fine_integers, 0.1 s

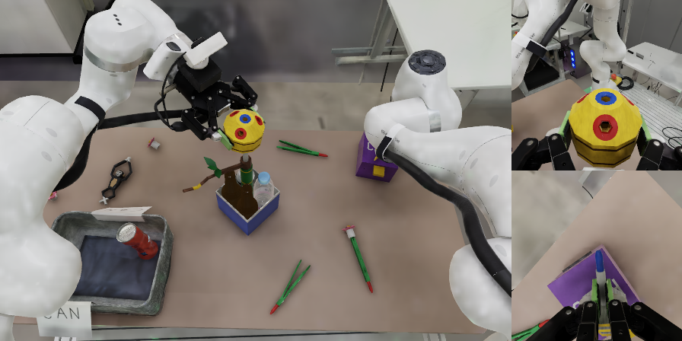R 632 -411 121, 19 -18 -97, -70 -72 -1, 10. L 433 1 406, -71 -65 -26, -68 73 4, 73. Camera 28 -5 952, 51 -2 -86, -2 -100 0
63199,-41105,12055,28032,-11388,3736,981,43297,137,40639,7137,-17246,4876,7288

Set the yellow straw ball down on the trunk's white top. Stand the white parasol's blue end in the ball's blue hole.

63179,-41088,12069,28027,-11375,3712,0,44879,224,40381,6555,-16941,5036,3240
